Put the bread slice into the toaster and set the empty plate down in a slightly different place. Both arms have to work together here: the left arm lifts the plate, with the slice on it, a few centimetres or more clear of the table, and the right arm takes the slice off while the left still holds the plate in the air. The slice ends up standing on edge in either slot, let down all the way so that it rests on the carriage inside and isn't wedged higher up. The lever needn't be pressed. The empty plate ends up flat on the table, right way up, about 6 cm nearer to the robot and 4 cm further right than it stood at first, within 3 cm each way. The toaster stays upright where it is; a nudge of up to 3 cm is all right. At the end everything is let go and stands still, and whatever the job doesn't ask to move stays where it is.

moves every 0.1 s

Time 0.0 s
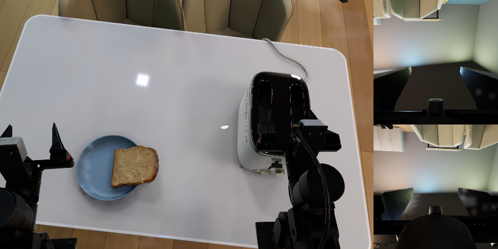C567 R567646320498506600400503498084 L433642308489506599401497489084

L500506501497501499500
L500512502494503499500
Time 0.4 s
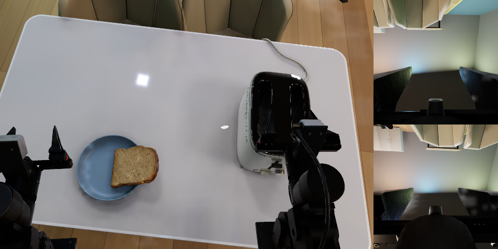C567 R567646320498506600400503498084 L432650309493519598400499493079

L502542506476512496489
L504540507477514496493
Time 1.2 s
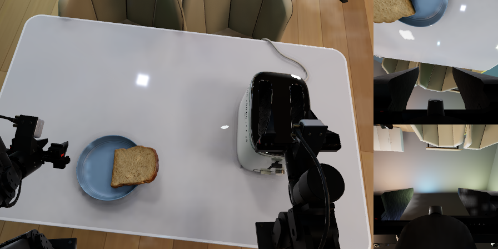C567 R567646320498506600400503498084 L431684313524574563403518517055

L500546504475513496490
L501546503475514495493
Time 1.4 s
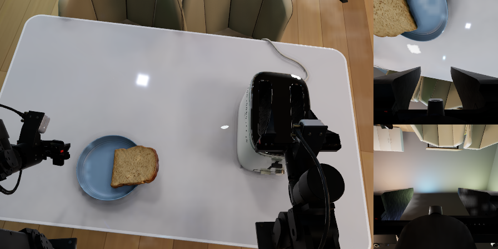C567 R567646320498506600400503498084 L431693315531581549405524521049

L501546501474513495490
L501546500474513496494
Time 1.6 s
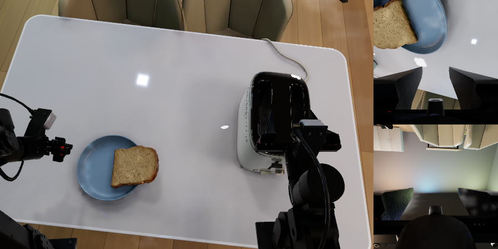C567 R567646320498506600400503498084 L430701316537587533408531524043

L501544498475512496491
L501541496476511495494
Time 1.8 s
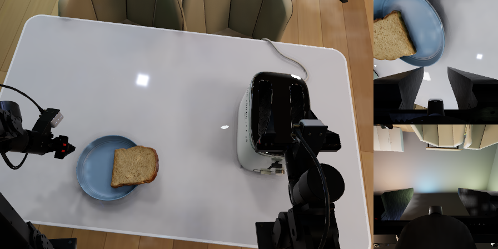C567 R567646320498506600400503498084 L430710317541590517410537525038

L502534495478510495493
L503530494480509496500
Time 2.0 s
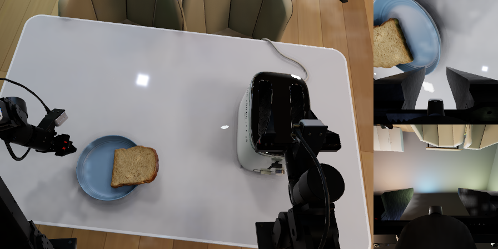C567 R567646320498506600400503498084 L430716318544590504413542525034

L503523493484507497495
L503519492486506497500
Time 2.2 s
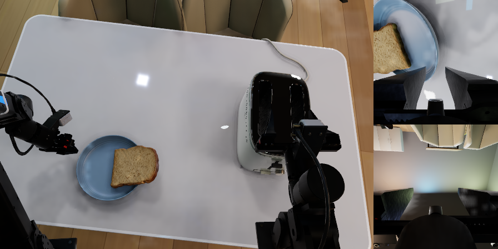C567 R567646320498506600400503498084 L430720318545589494414545525032

L502512493490504497500
L503509493492503497500
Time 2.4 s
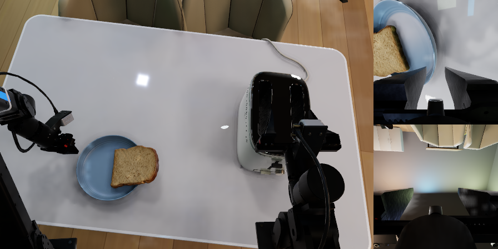C567 R567646320498506600400503498084 L430722318546588490415547525031

L503504492495502498500
L503503492496501498500
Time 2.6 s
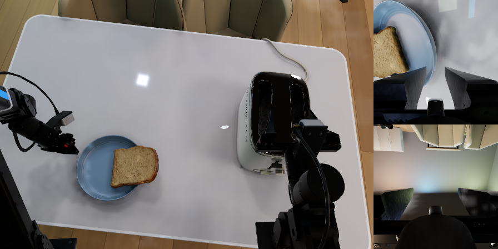C567 R567646320498506600400503498084 L430723318546588488416548525031

L503502493497501499500
L503501493497501499500
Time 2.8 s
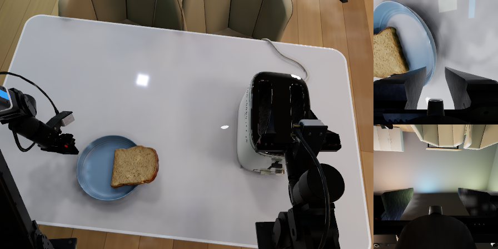C567 R567646320498506600400503498084 L430723318546588488415547525031

L503501493497500498500
L503501493497500498500
L503501494498500498500
L503501494
L503501494498500498500
L503501494498500498500
L503501494498500498500
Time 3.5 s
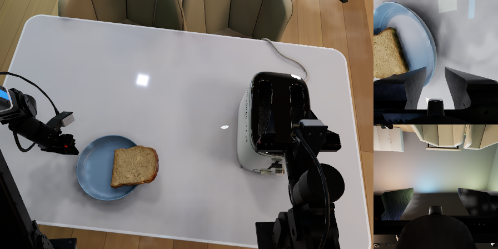C567 R567646320498506600400503498084 L430723317546588488415547525031

L503501495
L503501495
L503501495
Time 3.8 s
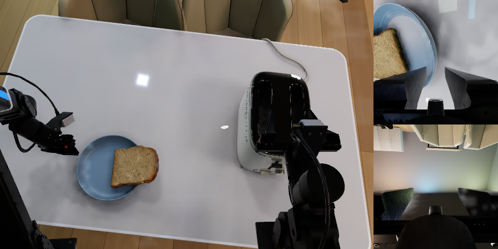C567 R567646320498506600400503498084 L430723317546588487416548524031

L503501496
L503500497
L502500497
L502501497
L502500497
L502500497
L502500497
L502500497
L502500497
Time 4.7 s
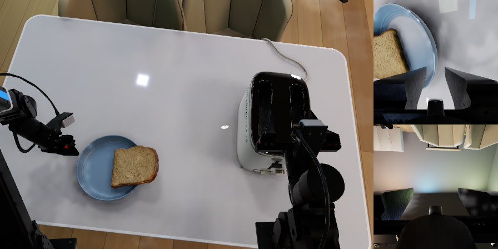C567 R567646320498506600400503498084 L430723317547588487416548524031

L502500498
L502501499
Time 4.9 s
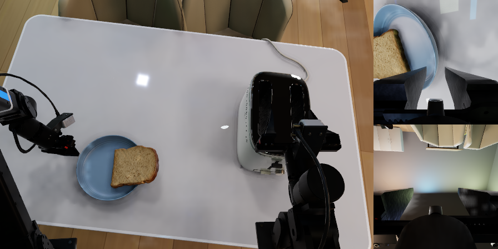C567 R567646320498506600400503498084 L430723316547587487416549524031

L501501499
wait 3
L502502500
L503504499
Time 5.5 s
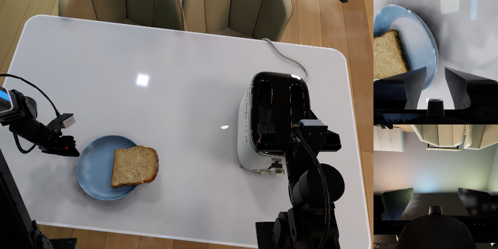C567 R567646320498506600400503498084 L431723316547587486416549524031

L505510499
L507514499
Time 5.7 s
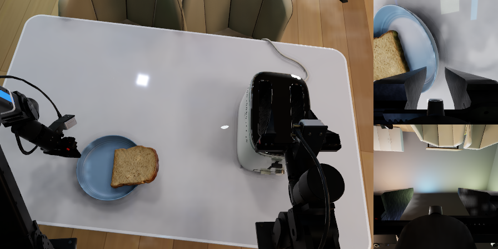C567 R567646320498506600400503498084 L432725315547587486416549524031

L509518499
L510520499
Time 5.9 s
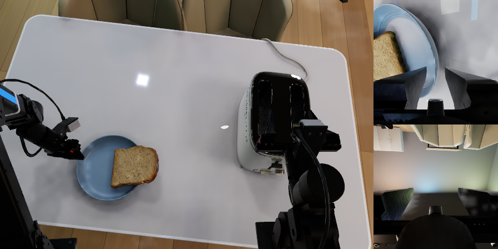C567 R567646320498506600400503498084 L433729315547587486417550524031

R495502501498499502500 L508515500
R491504501496497505500 L505509500
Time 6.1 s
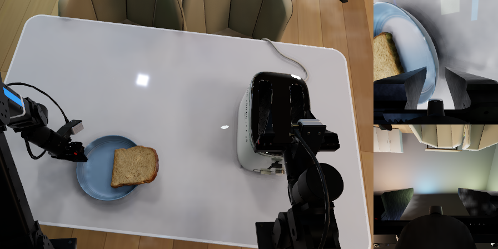C567 R566646320497508600400501496084 L435731314547587486417550524031

R480508502492495510495 L502505502500499501469
R471512503489493515495 L502504501500500500469
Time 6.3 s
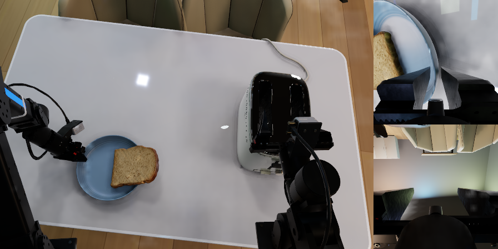C567 R561648320491514599400495492081 L435732314547587486416549524013

R466515504486491518493 L501502501500500500482
R466514504485492519500 L501500501500500500494
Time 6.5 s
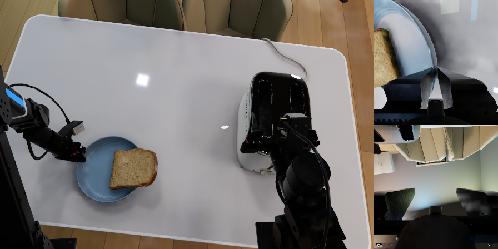C567 R555652321484523596402484487077 L435733314547587486416549524007

R463513504486491520494 L501500501500500500494
R462514504486491521500 L501500501500500500494
